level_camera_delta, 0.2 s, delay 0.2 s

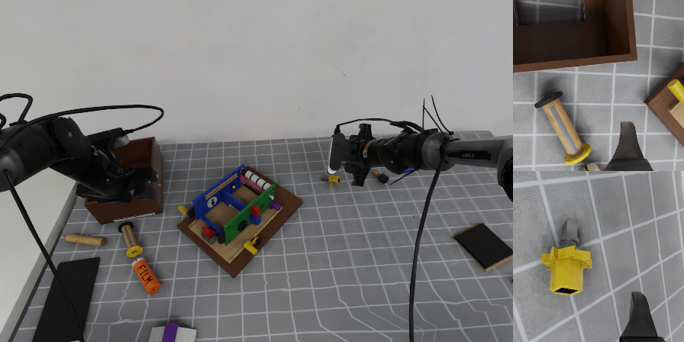R 215 528 505, -13 74 65, 18 -63 75, 37. L -251 454 340, 16 95 28, 98 -19 7, 39. Camera 597, -2 75 66, 100 3 0

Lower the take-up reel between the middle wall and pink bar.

R514506474469520512501 L455533487479468498501
